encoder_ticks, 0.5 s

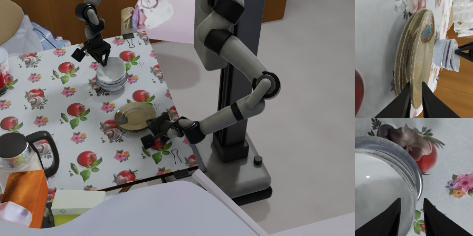R joints -66 28 -86 -72 105 58 14, 440 -127 83, -11 10 -99, 41 -90 -14, 27. L joints 43 70 20 -119 115 47 -17, 340 210 43, 45 -80 -40, 20 -35 92, 13. Torso joints 603. Base. Camera 640 1495 1511, -20 -64 -74, -95 30 0
1297,2367,1074,1229,3244,2706,2212,27,2534,2845,2281,691,3352,2584,1857,13,603,0,0,2048

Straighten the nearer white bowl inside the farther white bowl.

1247,2338,995,1260,3277,2669,2165,0,2538,2844,2327,593,3476,2565,2198,13,603,0,0,2048
